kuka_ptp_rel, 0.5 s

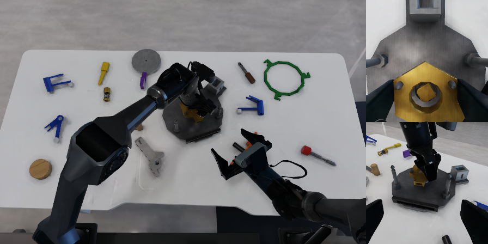R joints 39 87 -9 5 -53 -2, 259 -111 119, 76 55 -34, 59 -81 0, 94. L joints -39 130 -109 0 57 0, 407 -16 64, 20 -17 -97, -62 -79 1, 74. Camera 2 1 852, 40 2 -92, 2 -100 -1

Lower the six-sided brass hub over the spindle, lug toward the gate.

R: GRIP(93.3)
L: PTP_REL {A1 0.06, A2 0.63, A3 1.32, A4 -0.03, A5 -2.00, A6 0.11}
L: GRIP(33.5)
